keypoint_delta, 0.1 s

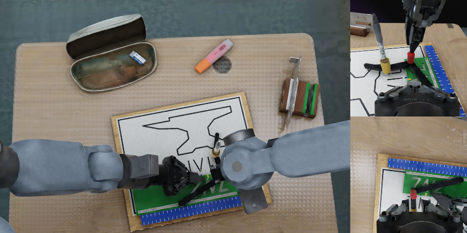R 117 1231 233, -5 99 14, -95 0 -31, 24. L 67 1293 225, 75 66 4, 5 0 -100, 0. Camera 1324, 0 96 29, 100 0 0

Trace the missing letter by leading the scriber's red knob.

R499503512513503485502503482 L497504499498502499498502499
